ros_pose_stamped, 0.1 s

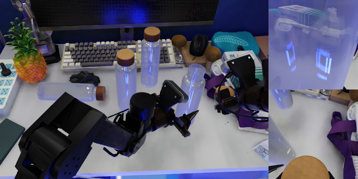R 379 -237 148, 72 22 -66, 29 -96 1, 48. L 415 -154 70, 41 -90 -14, -91 -41 0, 62. Camera -25 56 625, 69 -8 -72, -11 -99 0
right_pose: {position: {x: 0.3789, y: -0.2365, z: 0.1482}, orientation: {x: -0.901, y: -0.137, z: -0.408, w: 0.058}}
right_gripper: {position: 0.0482}
left_pose: {position: {x: 0.4151, y: -0.1536, z: 0.0702}, orientation: {x: 0.634, y: -0.410, z: 0.551, w: 0.355}}
left_gripper: {position: 0.0622}

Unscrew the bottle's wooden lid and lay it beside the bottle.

right_pose: {position: {x: 0.3847, y: -0.2328, z: 0.1179}, orientation: {x: -0.895, y: -0.122, z: -0.425, w: 0.058}}
right_gripper: {position: 0.0058}
left_gripper: {position: 0.0217}
